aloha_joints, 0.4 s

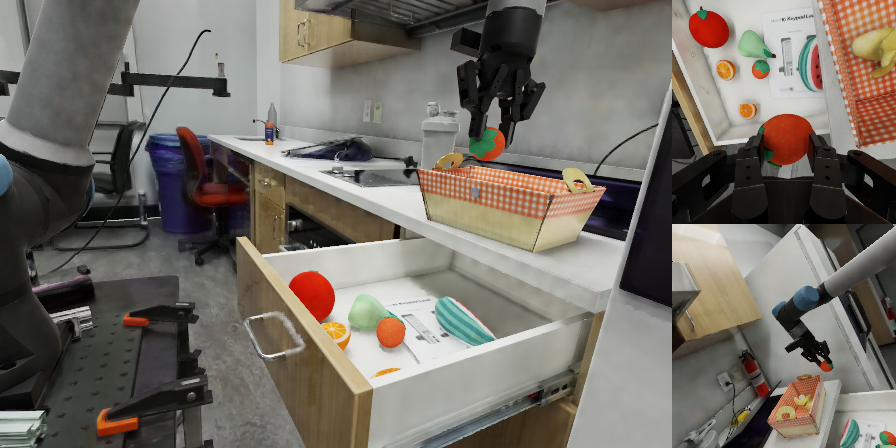R joints -192 -66 69 -85 -100 -94, 633 -41 379, -18 -15 -97, 98 -13 -16, 35. Camera 223 -466 388, 37 89 -27, 93 -37 5
[-3.349, -1.149, 1.207, -1.476, -1.752, -1.646, 0.42]

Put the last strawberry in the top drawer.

[-3.439, -1.171, 1.643, -1.889, -1.706, -1.695, 0.00]
